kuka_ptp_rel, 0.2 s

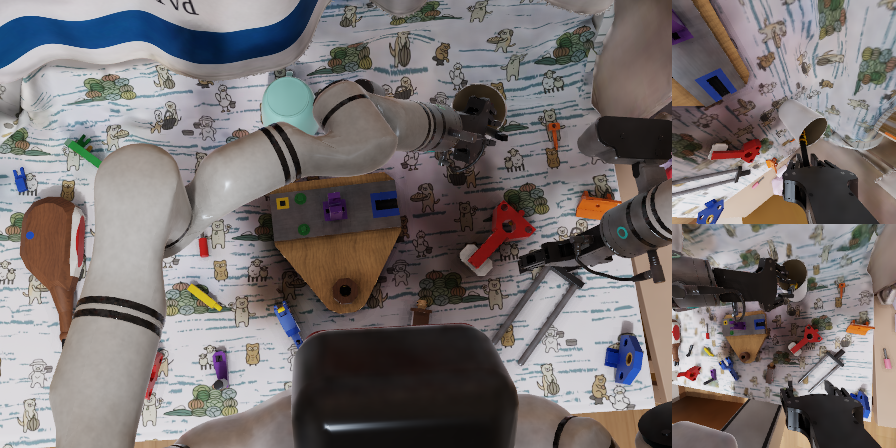R joints 22 64 -90 -116 -84 -105 225, 197 -252 194, -10 24 -96, 0 -97 -25, 64. L joints -86 -109 139 52 93 38 56, 393 -205 151, 20 -64 -74, 85 -27 46, 23. Camera 109 28 964, 20 -1 -98, -7 -100 0

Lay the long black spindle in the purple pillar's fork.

L: PTP_REL {A1 -0.37, A2 -1.37, A3 -0.45, A4 -2.41, A5 -0.67, A6 -0.22, A7 1.78}
L: GRIP(22.5)
